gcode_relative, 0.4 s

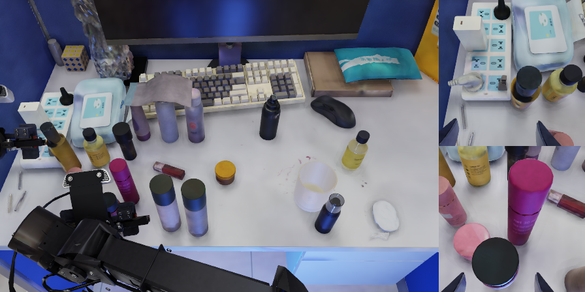R 303 224 110, 77 13 -63, 18 -98 3, 53. L 407 402 181, 72 4 -70, 6 -100 1, 61. Camera 5 -2 710, 60 3 -80, 4 -100 -1

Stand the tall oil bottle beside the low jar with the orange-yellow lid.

T1 G91 G1 X0.6 Y-0.4 Z0.3 A0.0 B0.0 C0.0 S53.7
T2 G91 G1 X0.0 Y0.0 Z0.0 A0.0 B0.0 C0.0 S60.9
